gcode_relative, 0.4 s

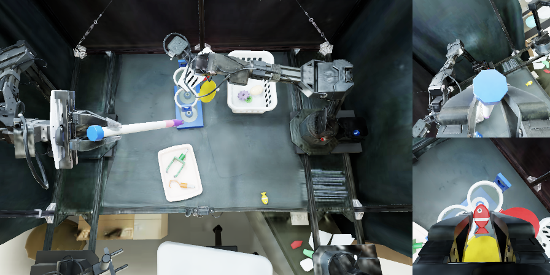R 138 46 268, 39 36 -85, 78 -61 10, 23. L -161 172 548, -4 -99 -12, -87 10 -48, 14. Camera -320 -10 1021, 29 0 -96, -1 -100 0

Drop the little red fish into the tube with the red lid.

T1 G91 G1 X25.5 Y14.9 Z-28.5 A0.6 B-0.1 C-6.5 S0.0
T2 G91 G1 X0.0 Y0.0 Z0.0 A0.0 B0.0 C0.0 S0.0
